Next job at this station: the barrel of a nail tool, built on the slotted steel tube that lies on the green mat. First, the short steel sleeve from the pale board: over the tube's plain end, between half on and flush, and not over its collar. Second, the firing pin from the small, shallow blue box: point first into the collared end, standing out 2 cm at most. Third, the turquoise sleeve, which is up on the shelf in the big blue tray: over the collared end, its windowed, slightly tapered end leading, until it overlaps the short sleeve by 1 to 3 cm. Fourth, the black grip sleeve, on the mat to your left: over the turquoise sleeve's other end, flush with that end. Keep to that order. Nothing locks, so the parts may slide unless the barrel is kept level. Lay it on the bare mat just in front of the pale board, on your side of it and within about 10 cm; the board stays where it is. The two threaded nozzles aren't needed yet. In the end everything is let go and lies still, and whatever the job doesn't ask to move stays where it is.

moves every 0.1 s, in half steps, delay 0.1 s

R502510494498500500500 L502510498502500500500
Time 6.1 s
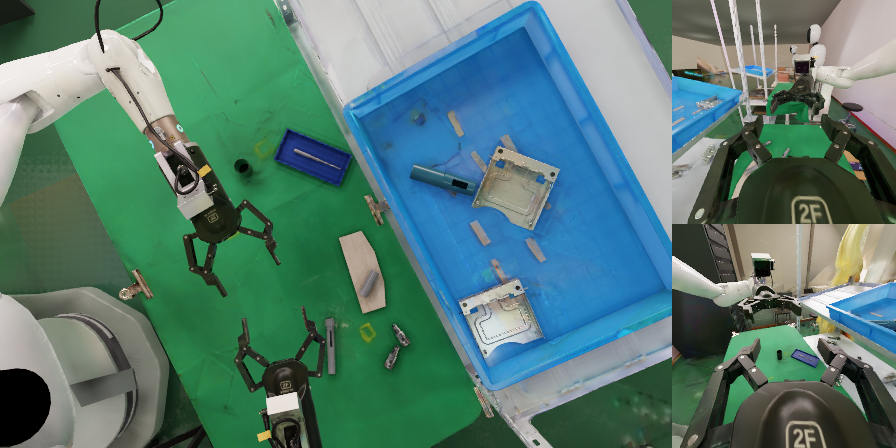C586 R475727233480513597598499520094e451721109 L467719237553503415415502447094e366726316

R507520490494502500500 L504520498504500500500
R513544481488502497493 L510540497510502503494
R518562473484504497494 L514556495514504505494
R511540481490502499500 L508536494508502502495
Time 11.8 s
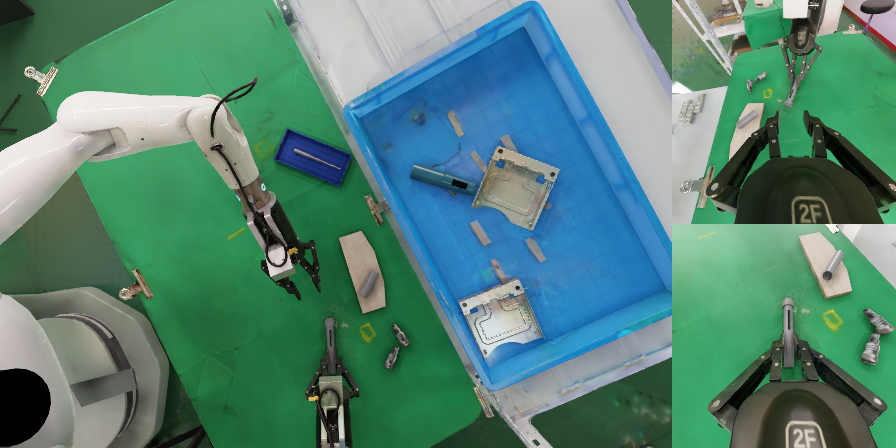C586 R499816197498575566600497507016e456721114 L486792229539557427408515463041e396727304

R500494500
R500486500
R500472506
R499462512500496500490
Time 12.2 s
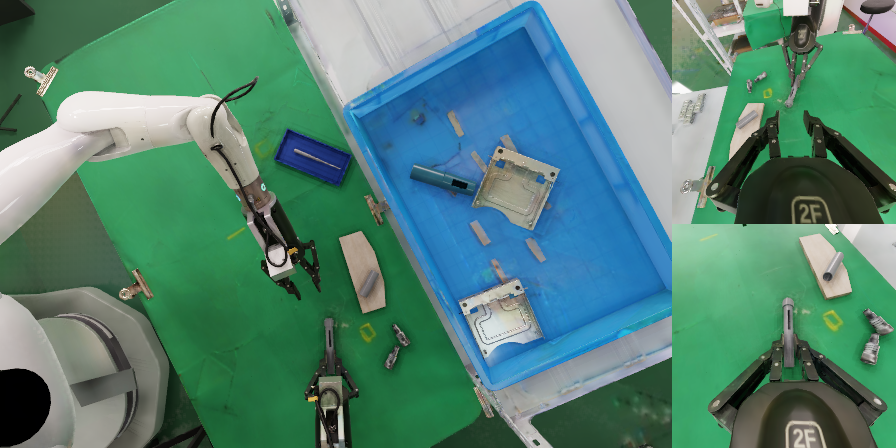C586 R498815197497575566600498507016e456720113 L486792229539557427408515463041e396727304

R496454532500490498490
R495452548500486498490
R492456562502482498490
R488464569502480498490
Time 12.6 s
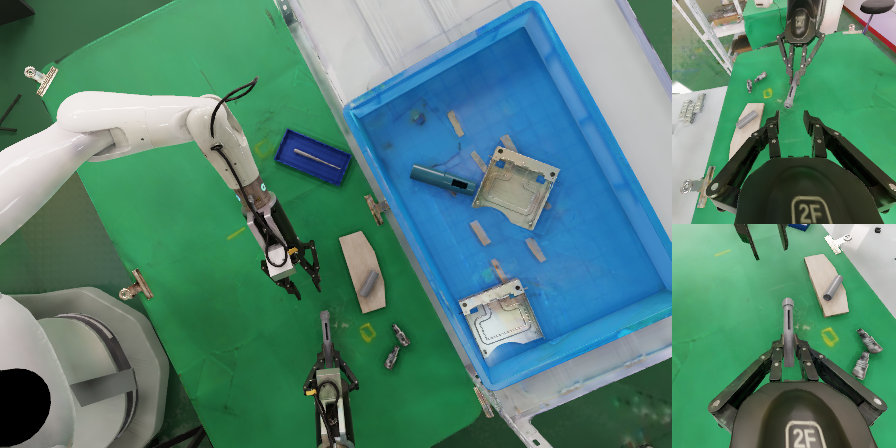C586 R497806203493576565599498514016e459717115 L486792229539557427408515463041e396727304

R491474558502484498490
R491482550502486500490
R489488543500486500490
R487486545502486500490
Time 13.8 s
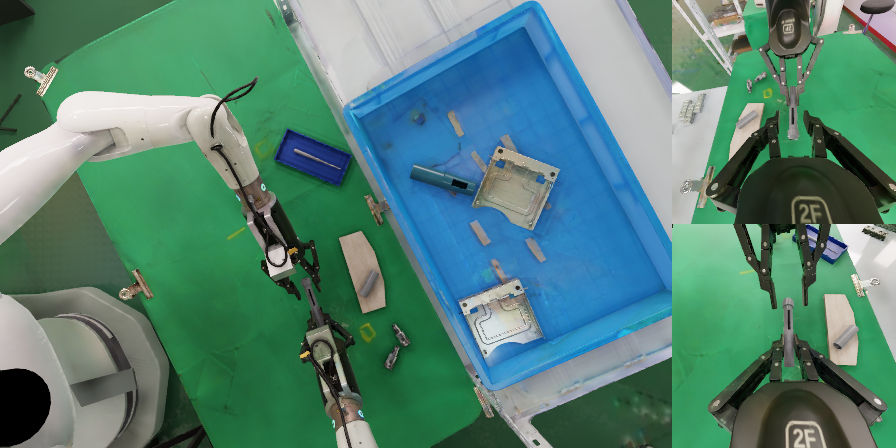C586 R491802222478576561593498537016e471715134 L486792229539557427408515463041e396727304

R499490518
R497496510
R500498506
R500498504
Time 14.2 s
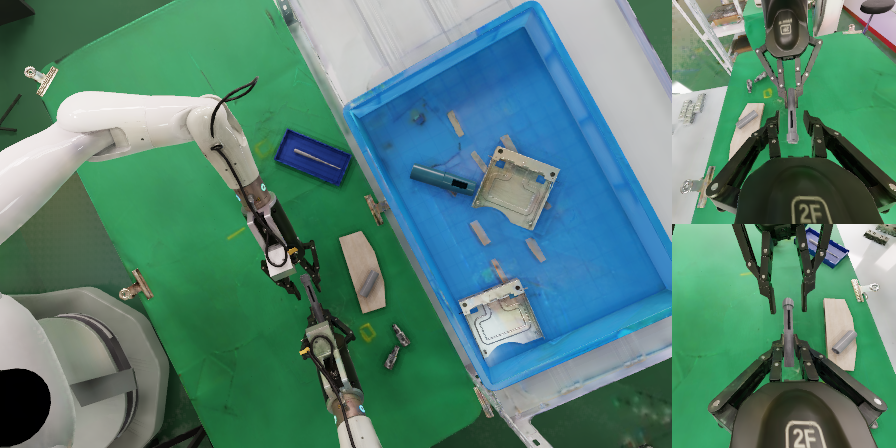C586 R490801224477575562592497538016e472714136 L486792229539557427408515463041e396727304

R500498504
R500498504
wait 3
L500508498
L502518496
L502522496
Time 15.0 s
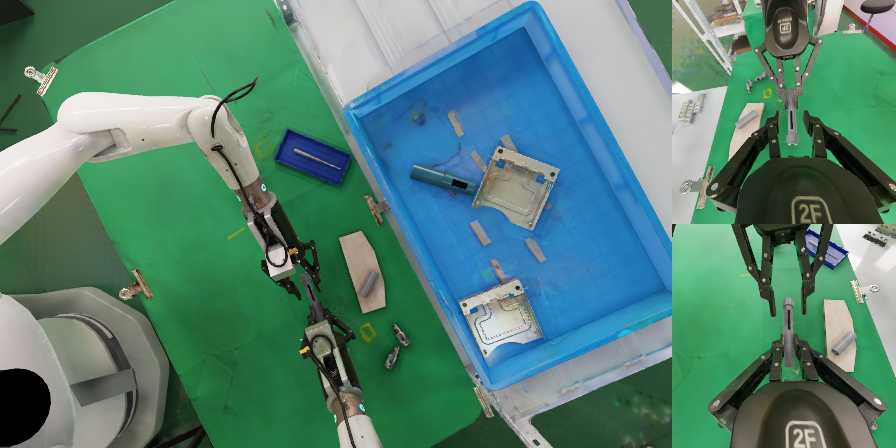C586 R490801225477575562592497538016e472714136 L486793229539557427408515463041e397727304

L500518498500502500500
L500514498
L500510496
L502508496
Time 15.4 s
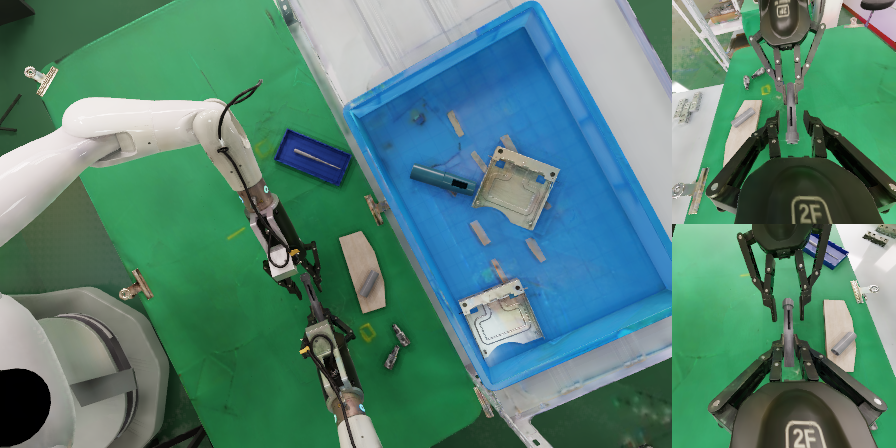C586 R490801225477575562592497538016e472714136 L486797228538557427408515464041e398728302

L502510498
L502508498
L502504498498500500460
L502498498498500498460
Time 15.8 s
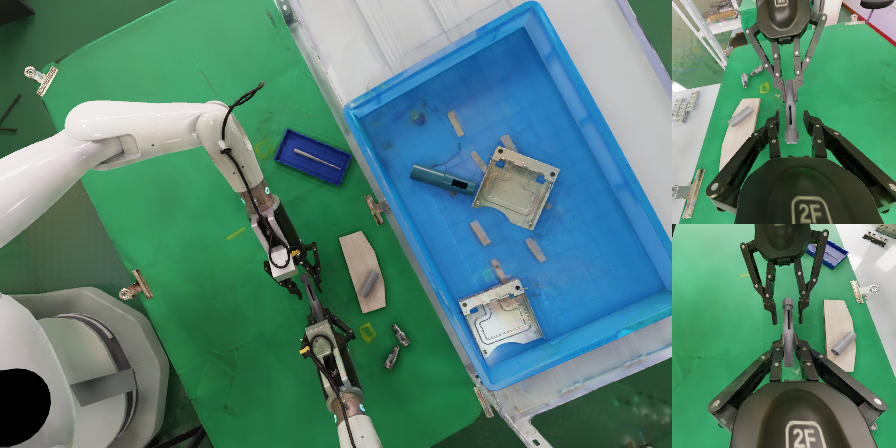C586 R490801225477575562592497538016e472714136 L486799228538557427408515464034e399729301

L502494498498500500473
L500494498500500500485
L500494498500500500485
L500494498498500498485
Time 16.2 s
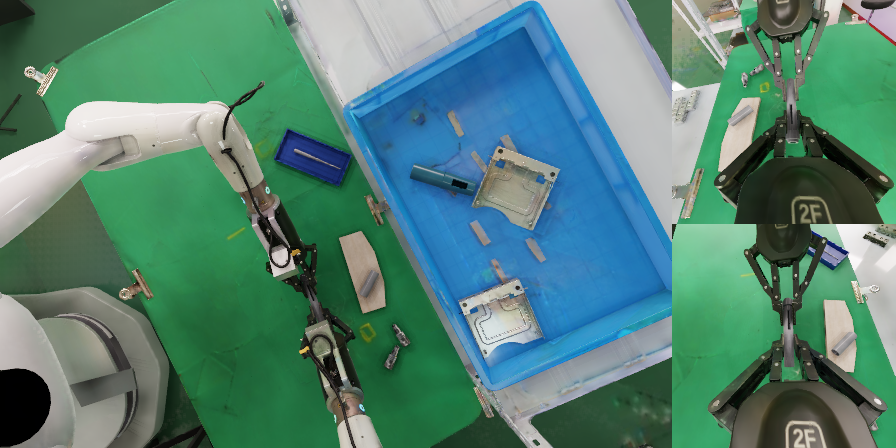C586 R490801225477575562592497539016e472714136 L486800228538557427408515464016e399729301

L500496498
L500496496
L500496498
L500496498
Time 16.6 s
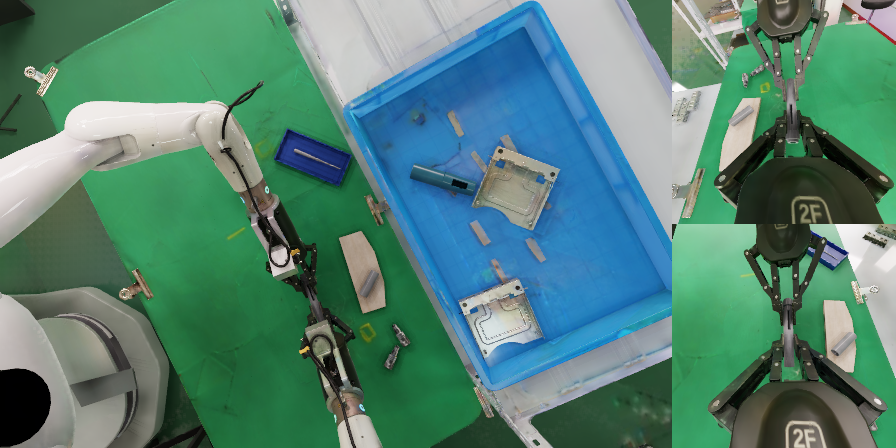C586 R490801225477575562592497539016e472714136 L486800229538557427408515464016e398729301

L500496498
L500496498
L500496498
L500496498
R500500498500500500528 L500498498
R500500498500500500528 L500498498
R500500498500500500522
R500500498500500500506 L502508506
R500496496 L499506512
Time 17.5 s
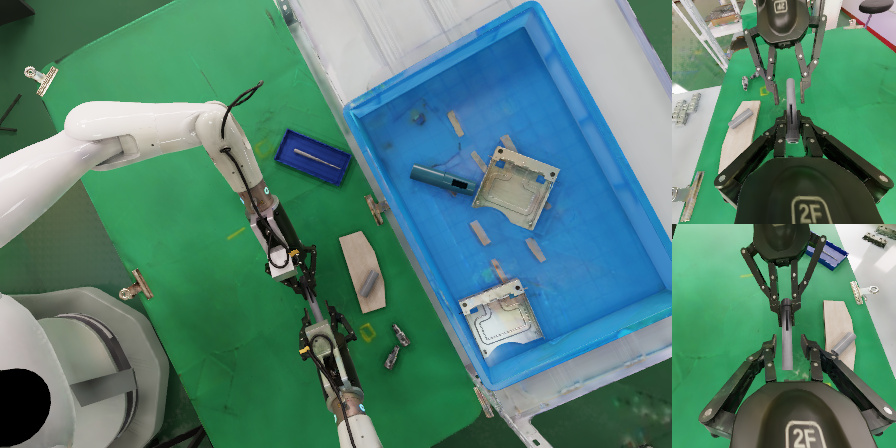C586 R490801225477575562592497538042e472714136 L486798228538555426408515464016e398729301

R502492494 L497504518
R505486490 L488502531
R509480489502502500500 L485496543502498502490
R517482491504510500500 L479490557506496506490
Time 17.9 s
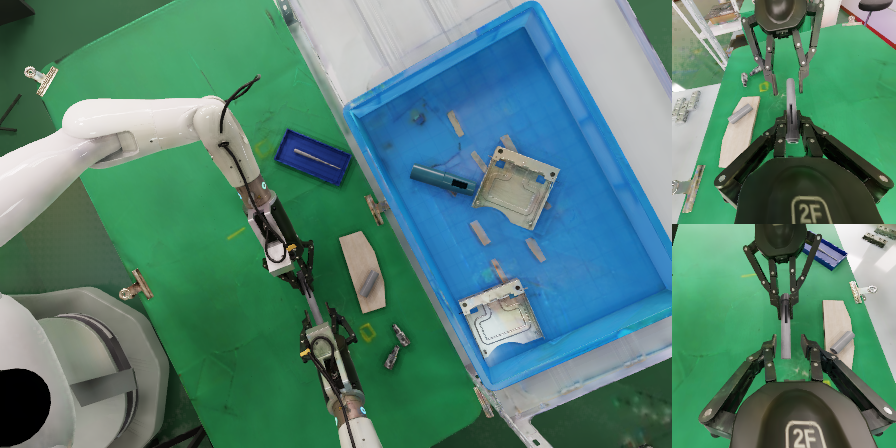C586 R491799224477575562592497538043e472713135 L484799231538556426408515464016e397728303

R524484497506516500500e490490461 L472484562508494508490
R528496506508522500500e481500455 L462480560513494513490
R533502510510528501500 L456478557515492517490
R520506505506520500500 L474482540511496511490
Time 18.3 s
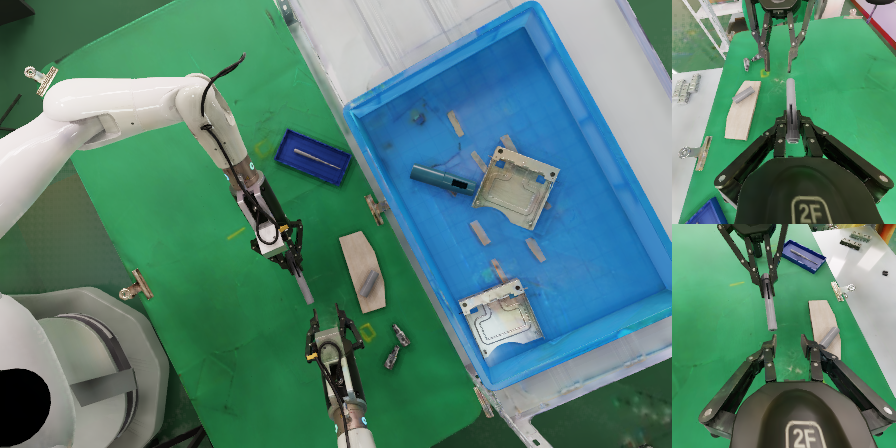C586 R497796225486572568597495525043e469713128 L477795242536563432409509460016e392723310

R520512505506520500500 L469486542513496513490
R531508516510526499500 L459478546517492519490
R522510507508520500500 L471478542513494513490
R523512509508524500500 L474482538513494511490
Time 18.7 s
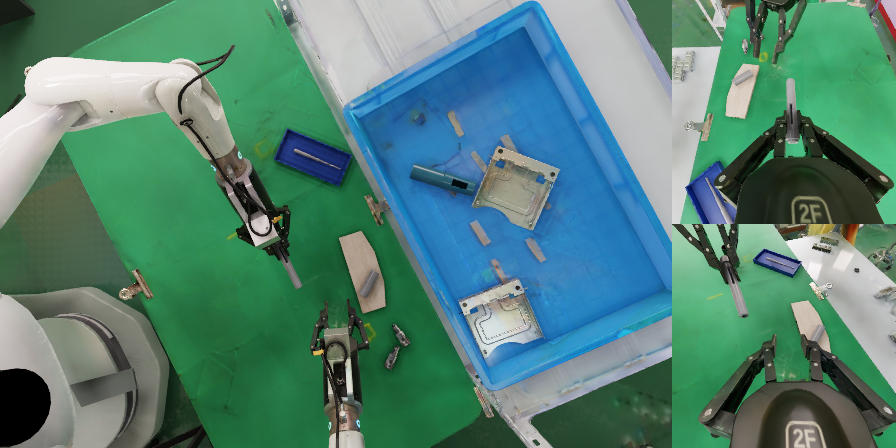C586 R503798227498567574599494509043e464717121 L471790250532573439410502456016e390715315

R533512520510532501500 L463482542515492517490e497448522
R533516518512534501500 L474482534511496511490e499452518
R535518514512534499500 L485488523508496506490
R518514507506518500500 L489498511
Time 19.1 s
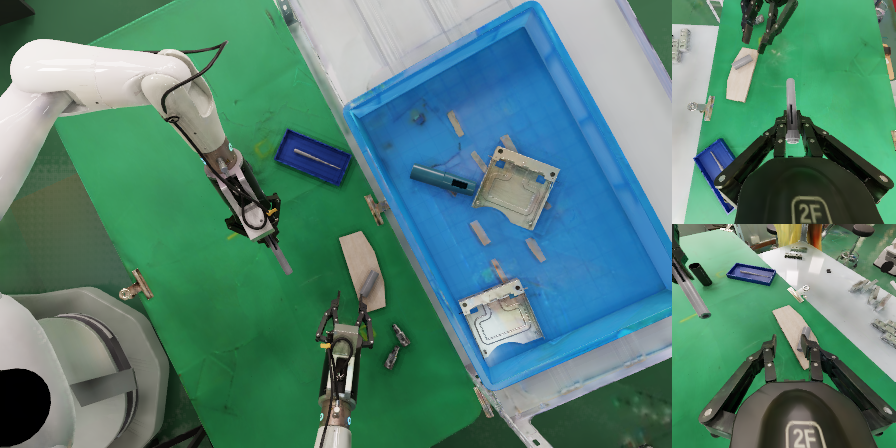C586 R511799232515561578599494485043e458721116 L465786256527580446412498452016e389707319

R514512507504516500500 L500500508
R523506513508522500500 L500504508
R515510513506518498500 L500502506
R508510506504510500500 L500502506e498484506
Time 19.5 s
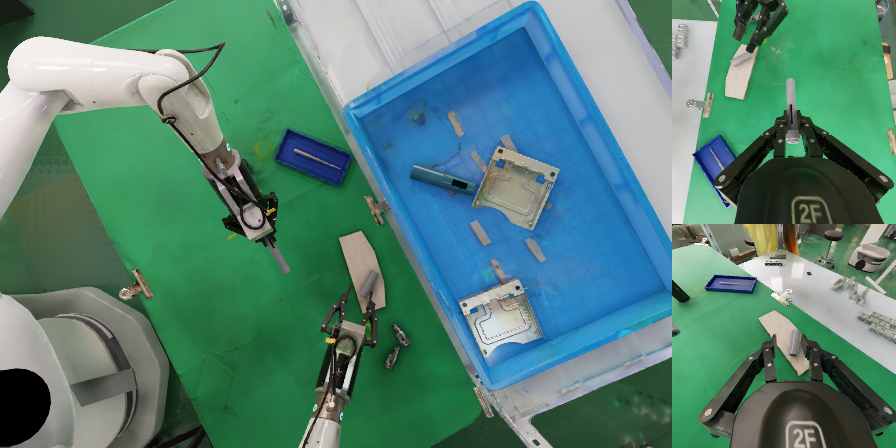C586 R516801233527557577595495470043e454724115 L465786257527581447412498452016e389706319

R505506510504506500500 L502502506e498482506
R508506508506510502500 L504498502
R505506510504510500500
R503508510504508500500
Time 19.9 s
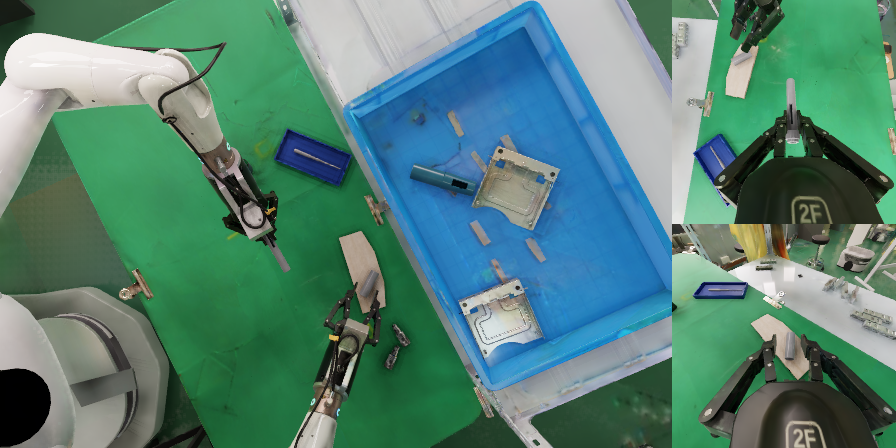C586 R519802234533555577593496462043e453726115 L465786257527581448413498452016e389704320

R504502508502504498500
R506502506504506502500
R506502508504506500500
R504502506502506500500
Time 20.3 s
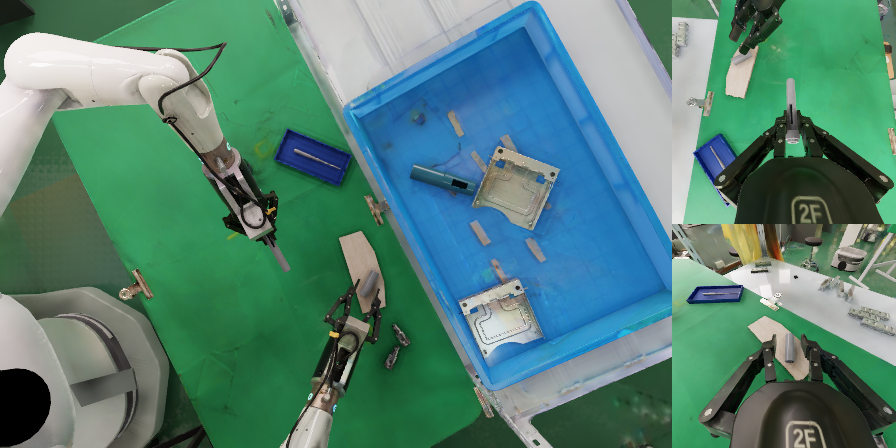C586 R521802235537553576591497458043e452727115 L465786258527581448413498451016e389704320

R494504504
R500496502e494506500
R504496498e492508500
R492506502
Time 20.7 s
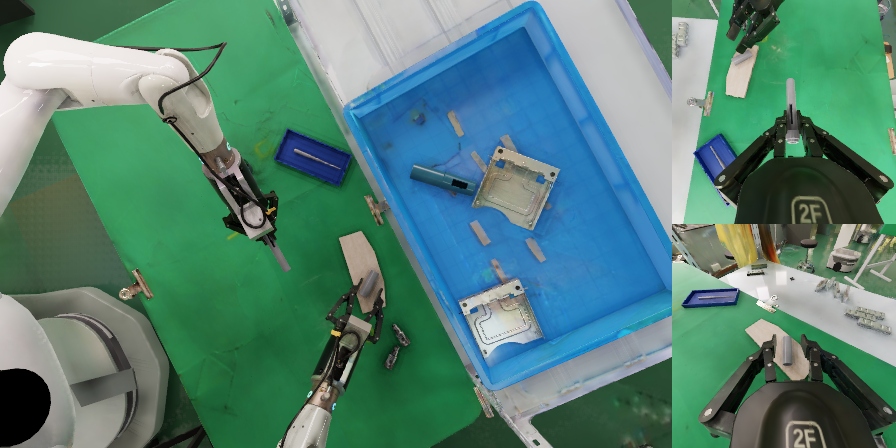C586 R522802236539552576590497456043e453727116 L465786258527581448413498451016e389704320

R492506504
hold
hold
hold
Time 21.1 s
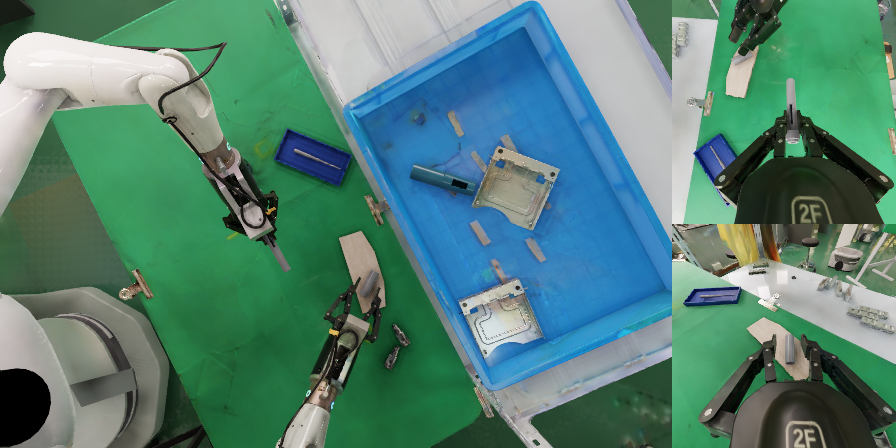C586 R521803236538552576590497457043e452727116 L465786258527581448413498451016e389704320

hold
hold
hold
R500510498
R502518498
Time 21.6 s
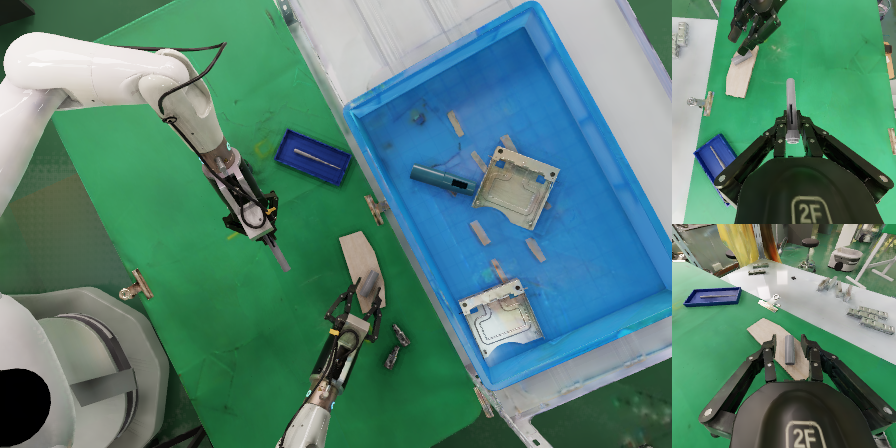C586 R521803236538552576590497457043e452728116 L465786258527581448413498451016e389704320

R498534500
R496542502
R492540504
R492532506
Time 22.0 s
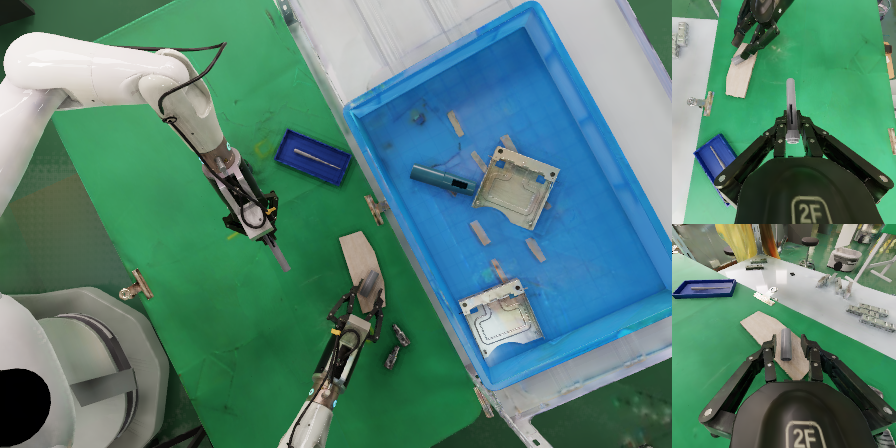C586 R522809235539553576590496457043e449734119 L465786258527581448413498451016e389704320

R496518504
R494510504
R498502502500502500460
R500500502500502500460 Le500490504
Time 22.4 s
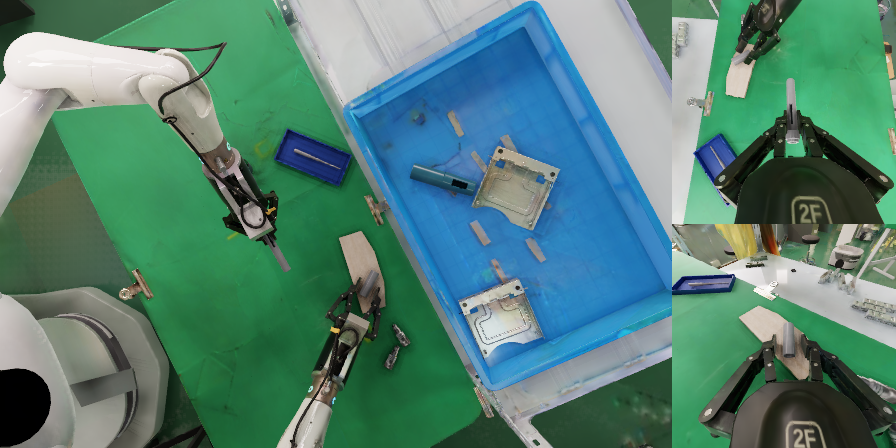C586 R521813236539553576590497456036e446737121 L465786258527581448413498451016e389704320

R500498500498500498471 Le500490504
R502498498500500498481
R504498498500498498481
R500502500500502502481
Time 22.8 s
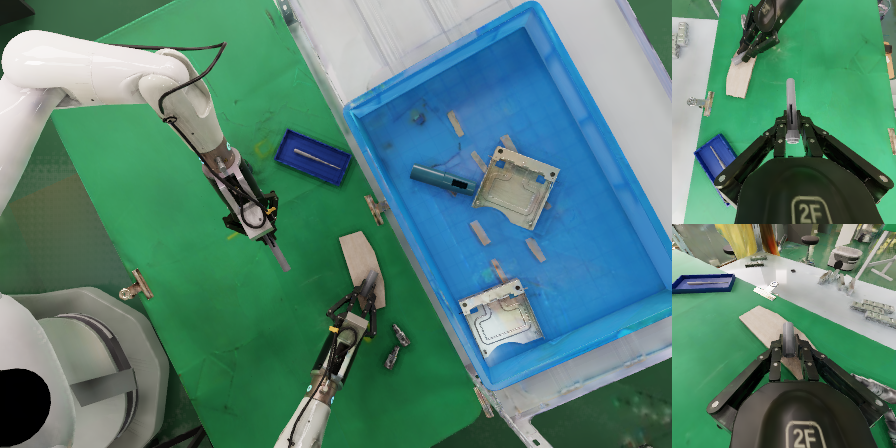C586 R521813236539552576590496456020e447737121 L465786258527581448413498451016e389703320

R496492504
R500484498
R504472494500496494490
R498464494501492490490
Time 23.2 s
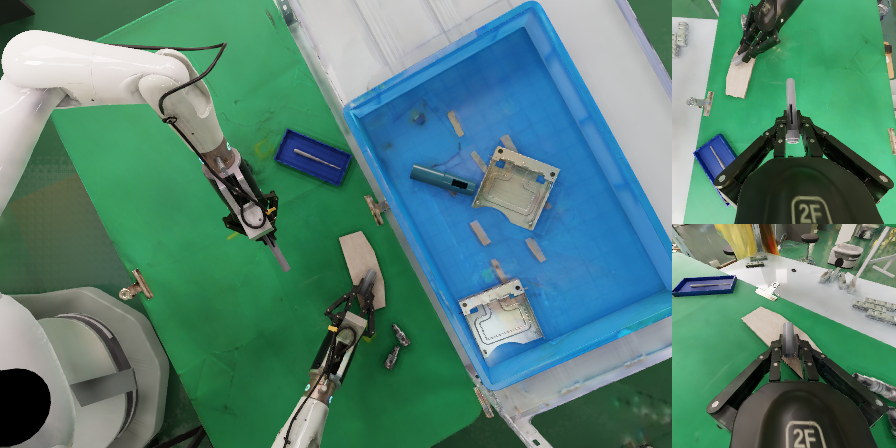C586 R520811236539553576590496457020e447735119 L465786258527581448413498451016e389703320

R485468491503488486490
R475472488501482480490
R463482490503480482490
R458486491503478478490
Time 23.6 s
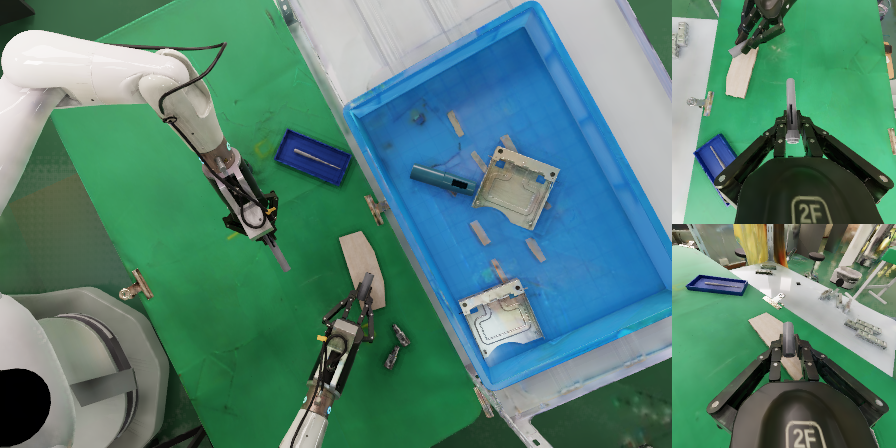C586 R518803235537547580593482468020e442737116 L465786258527581448413498451016e389703320

R458488491505478476490
R456488493505476476490
R458482493505476478490
R462478494505476476490
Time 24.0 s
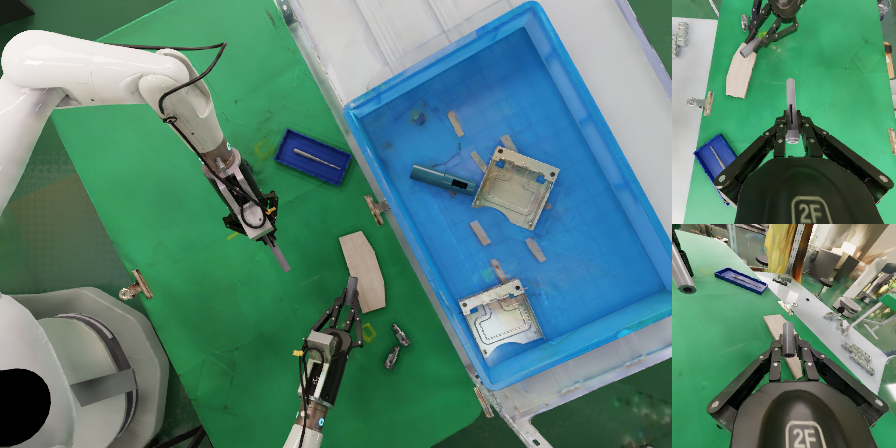C586 R509800233530539587592463485020e436741117 L465786258527581448413498451016e389703320

R464478492506476474490
R464478494506476474490
R468476494504476474490 L502500498
R470474494504476474490 L504498496
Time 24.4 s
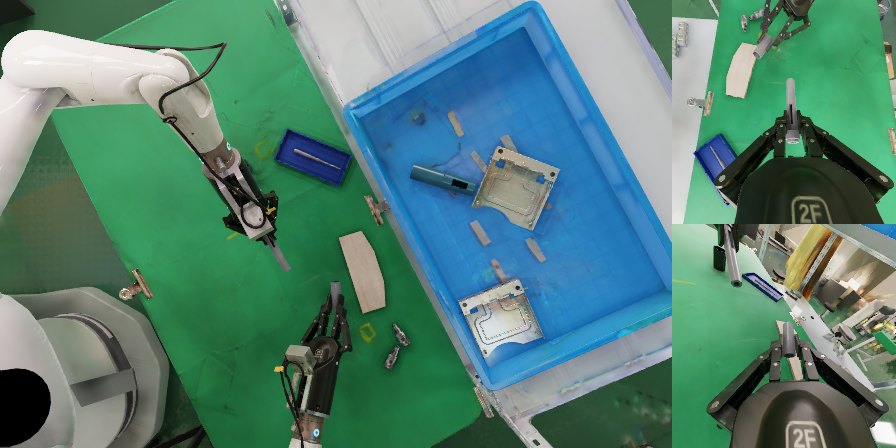C586 R501797231520532593584445501020e436742119 L465786258527581448413498451016e389702320

R470472492506476472490 L508494492e508488500
R470472492506476472490 L511492487e510486499
R472474494506478474490 L515488485500502498490
R478478495503482478490 L513490485
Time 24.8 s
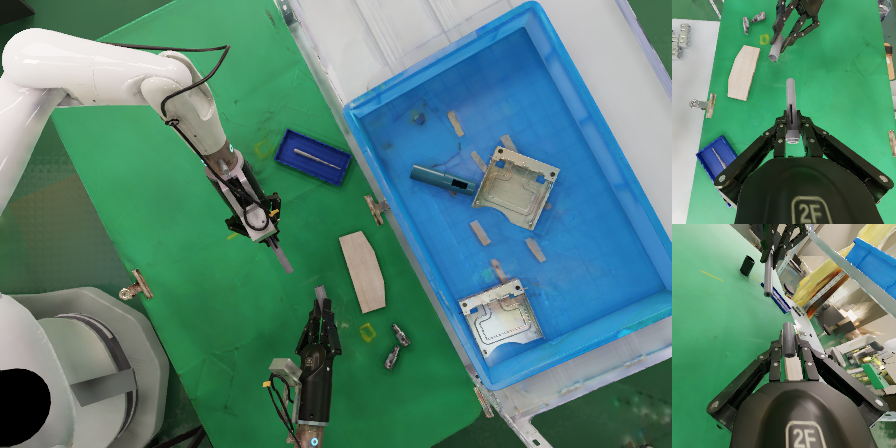C586 R493792229509527596569429514020e441741121 L467785256527581448413498451016e390701320

R480484497501486484490 L511492487
R490490497500492492490 L504498492
R492494496500494492490 L504498494
R490492495501492490490 L506498494
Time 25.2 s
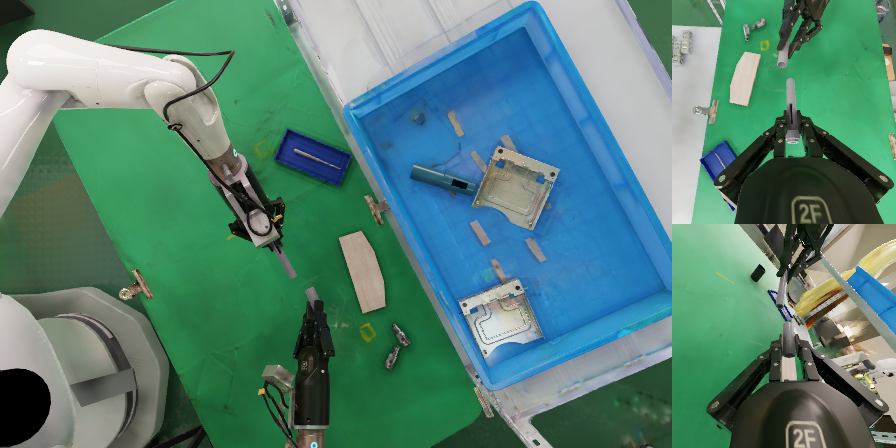C586 R489789228503525597560422519020e444740122 L468783254527581448412499452016e392700319

R488492495503490490490 L506496492
R490490495503492490490 L506496492
R492490500500492492490 L504498494
R490492499500492492490 L504498494
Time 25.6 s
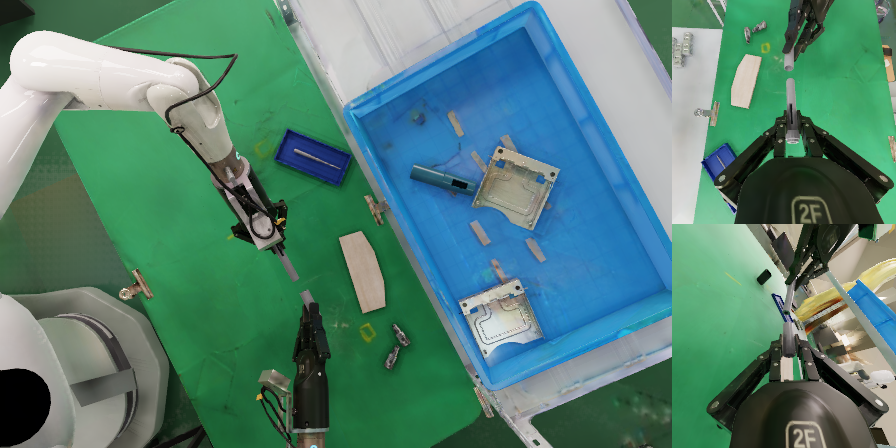C586 R487788227498525597553418522020e446739123 L470782253527581448412499452016e394700319

R498494498500496494490
hold
hold
hold
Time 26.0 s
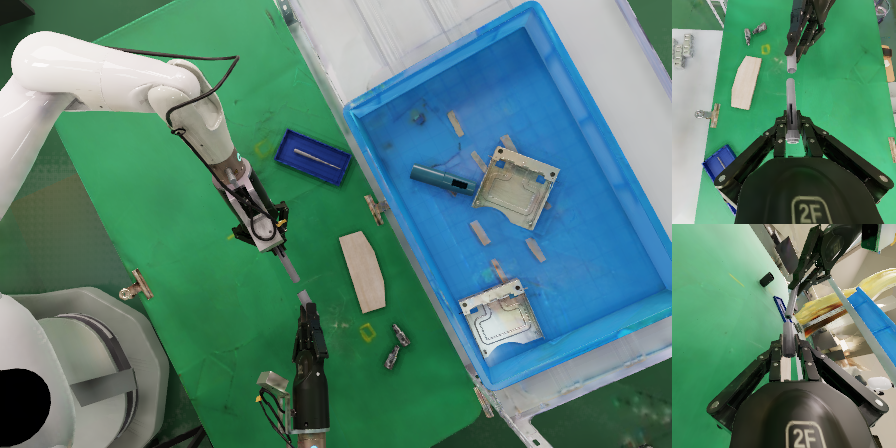C586 R486788227496525597550416523020e447738124 L470782252527581448412499452016e395700318

hold
L500500494
L503500488
L505500484
L505500484
L503500484
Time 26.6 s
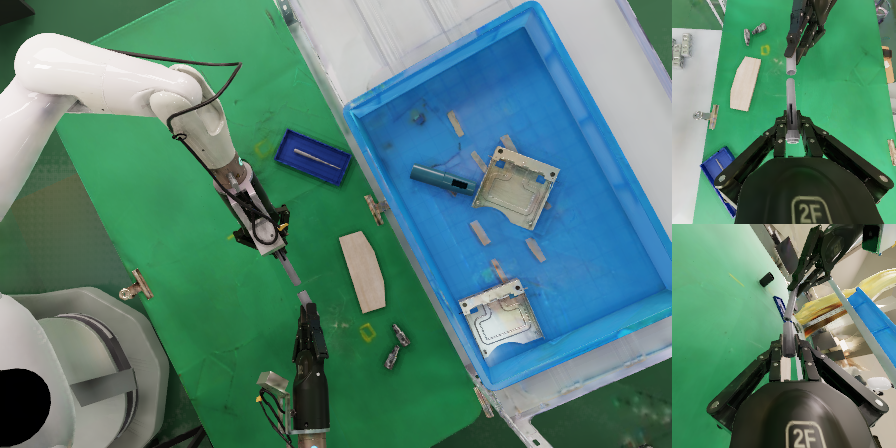C586 R486788227496525597549416523020e447738124 L471782250527581448412498452016e396700318

L503500488500500498490
L505500490
L505502488
L503502488
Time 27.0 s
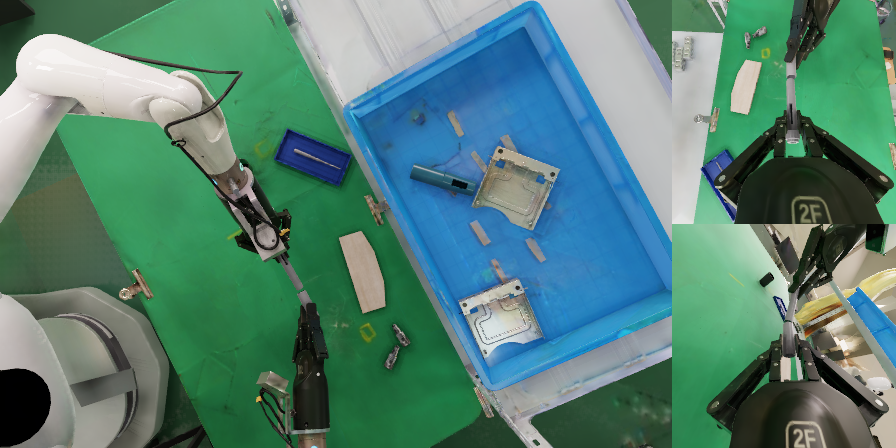C586 R486788227496525597549416523020e447738124 L472782248528581448413499452016e396700318

L503502488
L502500492
L500498494
L500496496
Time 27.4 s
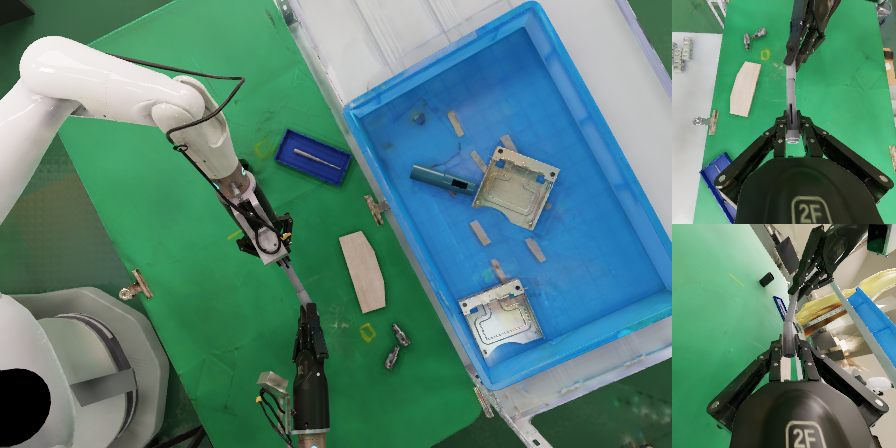C586 R486788227496525597549416523020e447738124 L473782246528581448412499452016e397700317

L500496496
L500496496
L502494494
L502498494496502498490
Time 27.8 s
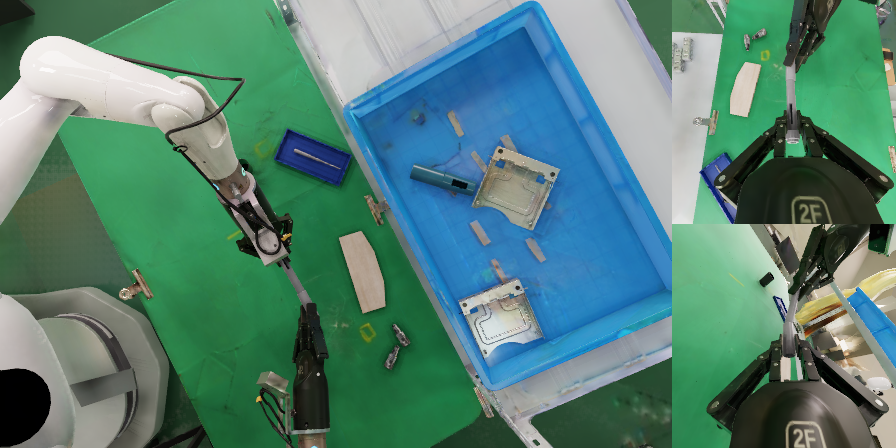C586 R486787227496525597549416523020e447738124 L473782246528581448413499452016e397700317

L502502494492502496490
L500506494486498493490
L502510496485498491490
L502506496488498495490
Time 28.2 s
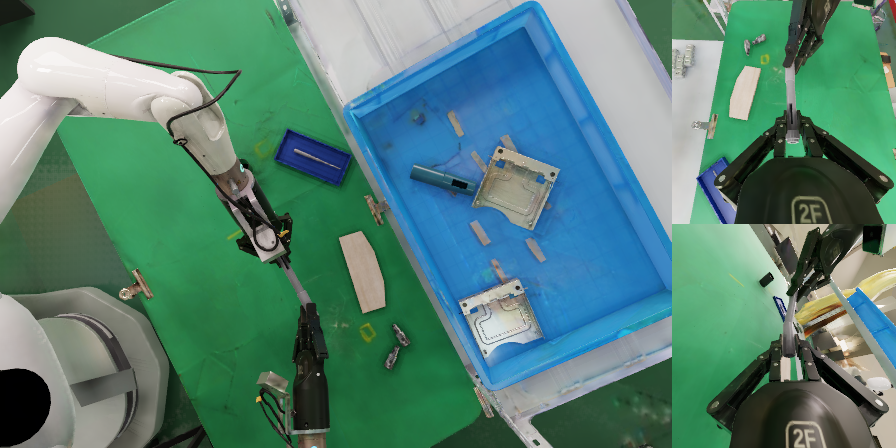C586 R486787227496525597549416523020e447738124 L473783246530577443412500453016e394703318

L502506496488498495490
L502508496487500491490
L500512496484498493490
L502510494484498493490
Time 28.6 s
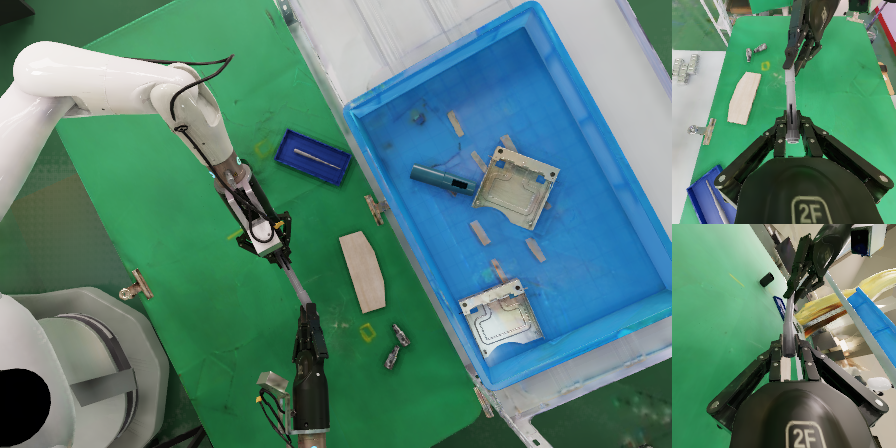C586 R486787227496525597549416523020e447738124 L473785245534570437412500453016e389709318

L502510494486498495490
L502508494488500495490
L505504490492500498490
L507502484
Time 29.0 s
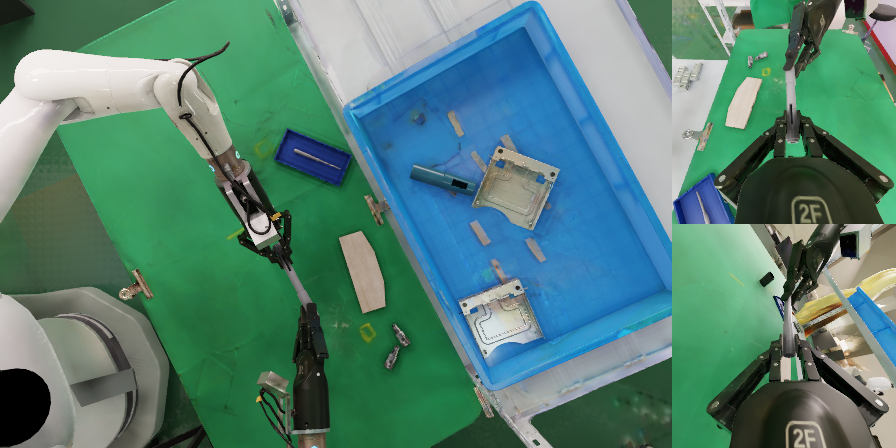C586 R486788227496525597549416523020e447738124 L474787245537563432412500452016e386714317

L507500484496500498490
L507502486
L507502484
L507502484
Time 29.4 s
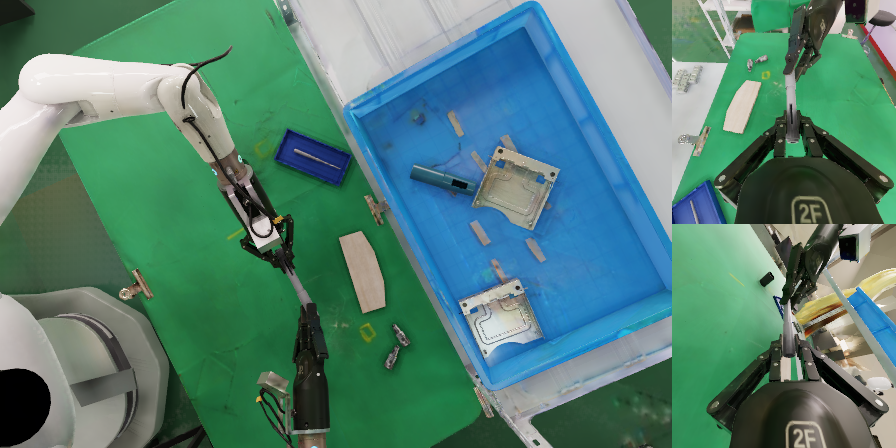C586 R486788227496525597549416523020e447738124 L475787242538561431412500452016e387716316

L507502484498500500490
L507502484
L505502486496500498490
L502502492
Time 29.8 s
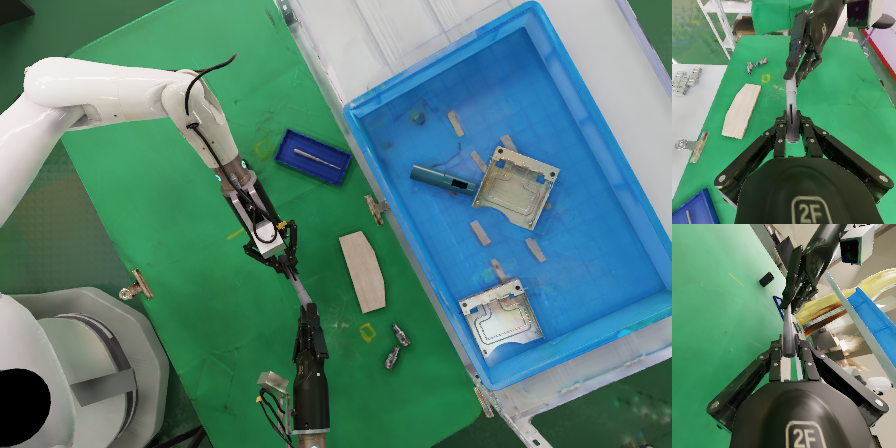C586 R486788227496525597549416523020e447738124 L477788239538560430412500452016e388717315

hold
hold
hold
L500500500500500500523
L500500500500500500523
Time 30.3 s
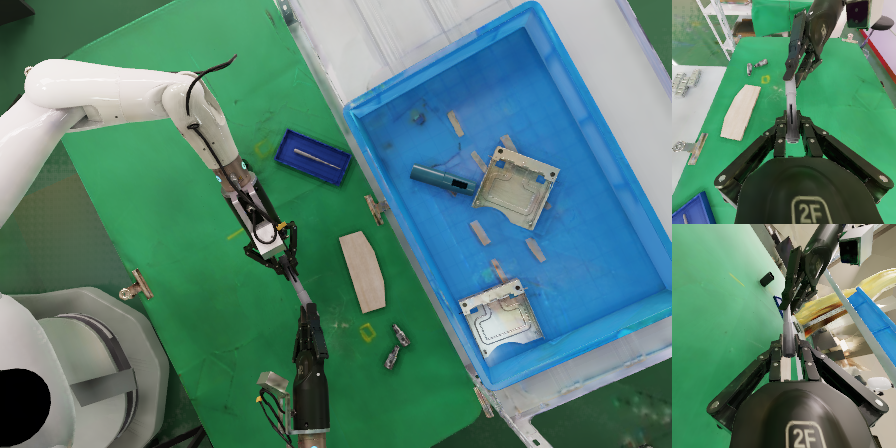C586 R486788227496525597549416523020e447738124 L477788239538560429412500452018e388718315

L500498500500500500519
hold
L496494508500496500500
L493488514500494500500
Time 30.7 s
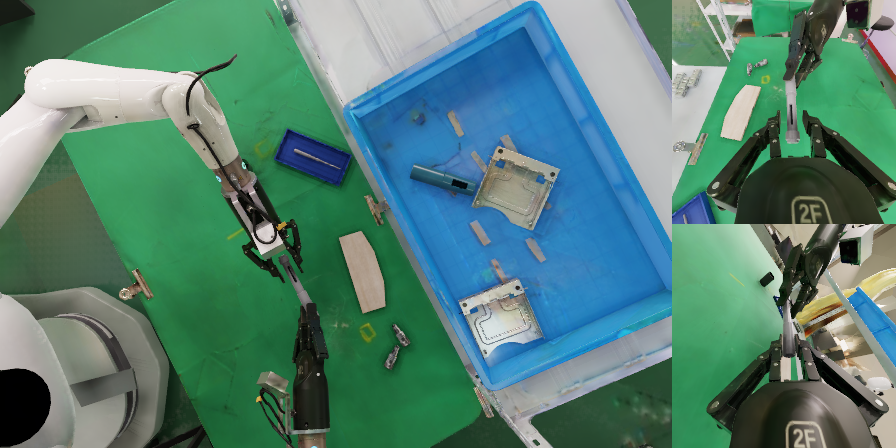C586 R486788227496525597549416523020e447738124 L477787239538560429412500452038e387717315

L482484533502488500500
L475478547502482500500
L470490564502482498500
L472498570500482498500
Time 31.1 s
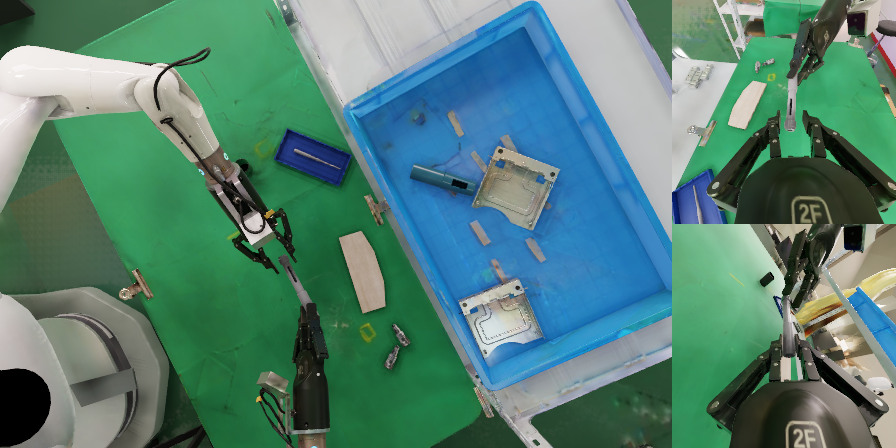C586 R486788227496525597549416523020e447738124 L473784246545560434417500444038e377715320

L474500561500484500500
L484506559500484500500
L490514564502484500500
L492522572502482500500
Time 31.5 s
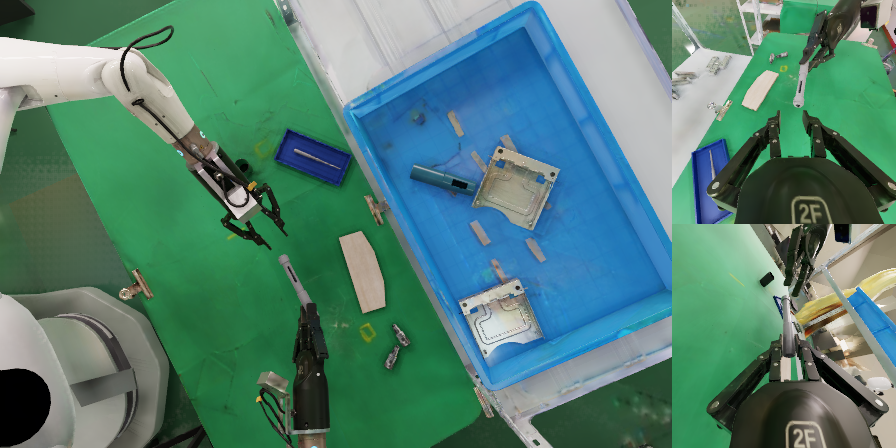C586 R486788227496525597549416523020e447738124 L469784258553559440425500434038e365713322

L495514546502488500500
L501518544500488500495
L511524555500486500495
L510532569500482502500
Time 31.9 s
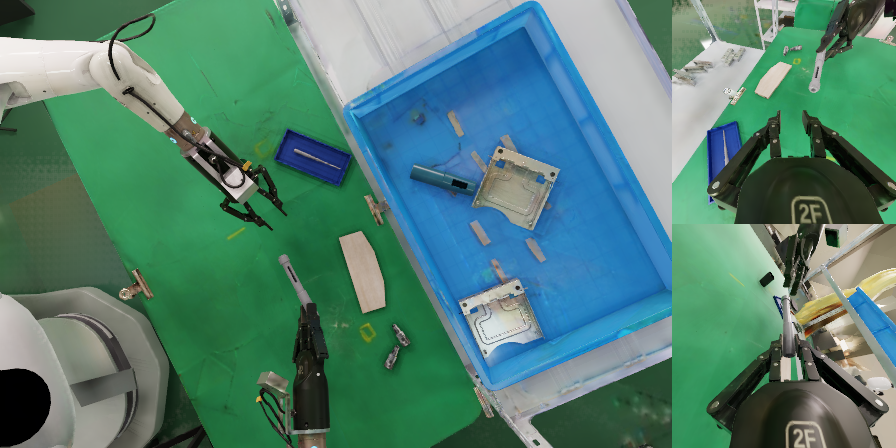C586 R486788227496525597549416523020e447738124 L470788269559559445431501427036e359713322

L507518545500490500500
L507522547500490500500
L513526557500486498500
L512532563500484500500
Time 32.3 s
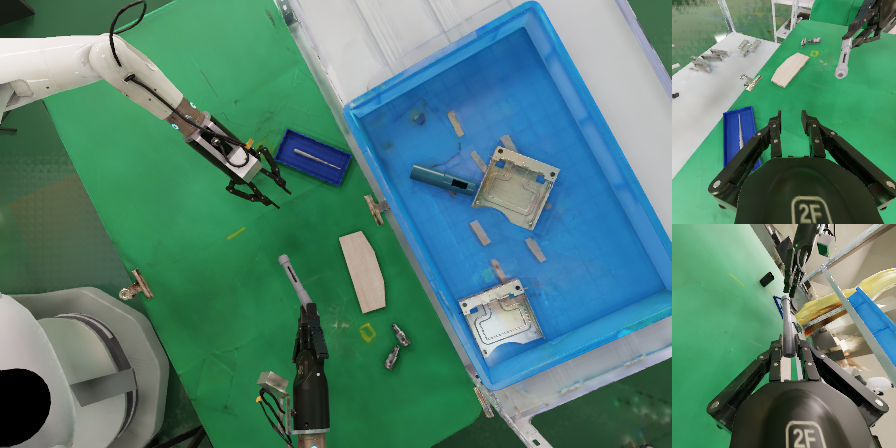C586 R486788227496525597549416523020e447738124 L472793281564559452439502421034e358715321

L509520543500488500500
L511518543500488500494
L513526555500486500494
L514530565500484500500
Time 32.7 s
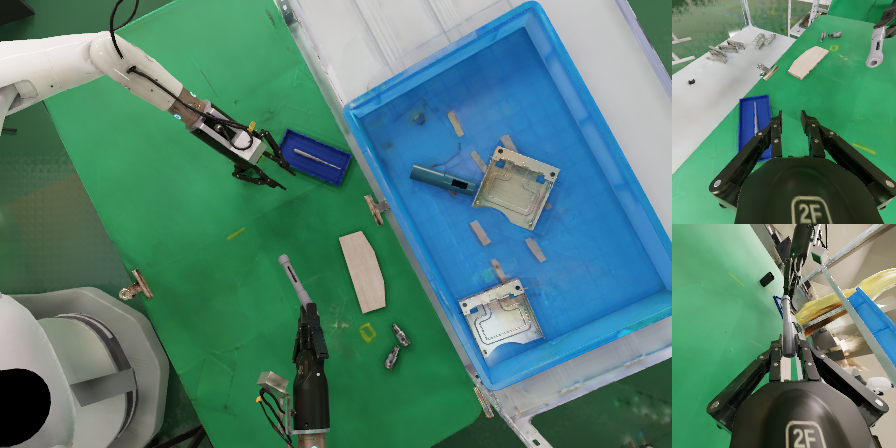C586 R486788227496525597549416523020e447738124 L475798292569559458447502415031e358718320

L509522543500490500500
L508518535500492500500
L508516533500492500500
L506516530500492500500
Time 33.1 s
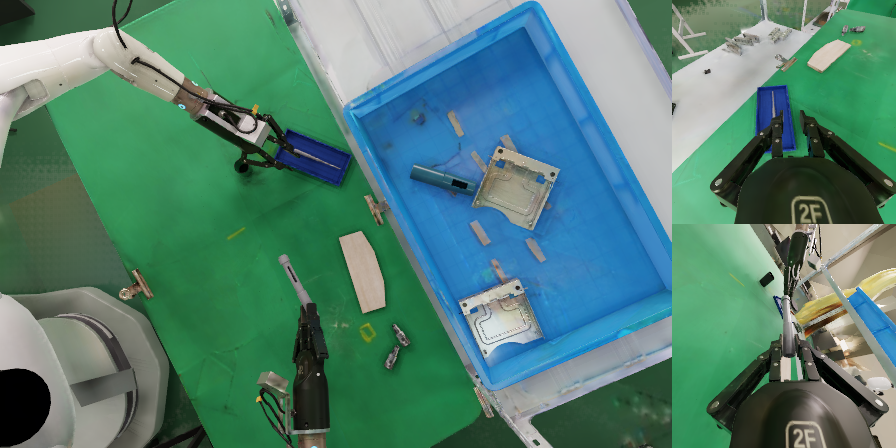C586 R486788227496525597549416523020e447738124 L477802302572559464454503411028e360720319

L505512524500492500500
L503510520500494500500
L503508516
L503506512500498500500
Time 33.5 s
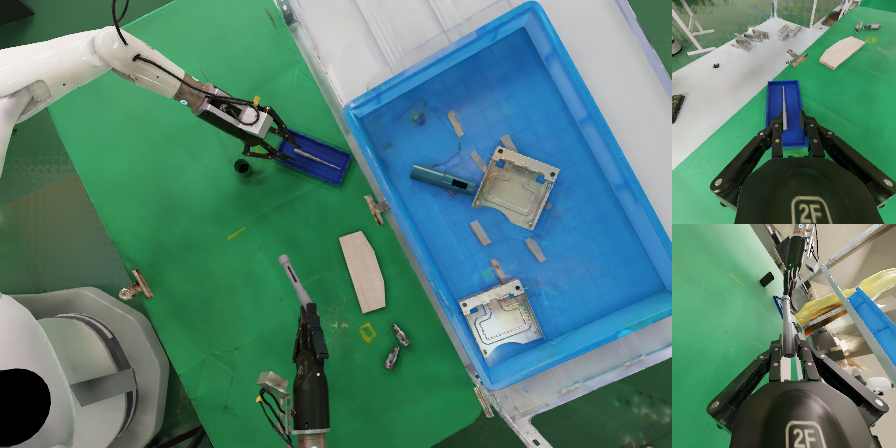C586 R486788227496525597549416523020e447738124 L478805307574559468458503409028e360721318

L505502510498496500500
L505502512
L505504512500496500500
L505502510
